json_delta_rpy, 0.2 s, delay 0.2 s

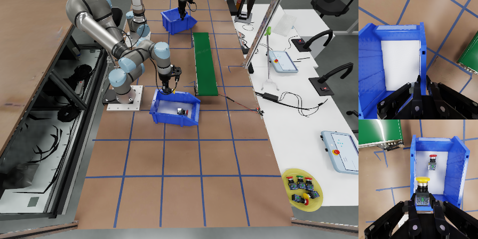R 330 -450 199, 0 0 -100, -11 -99 0, 40. L 449 515 134, 0 0 -100, 50 -87 1, 17. Camera 408 -1133 1016, 1 49 -87, 100 -1 0

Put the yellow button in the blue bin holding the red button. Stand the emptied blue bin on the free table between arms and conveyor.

{"right": {"position": {"x": 0.1, "y": 0.1, "z": -12.1}, "grip": 0.00}, "left": {"grip": 0.00}}
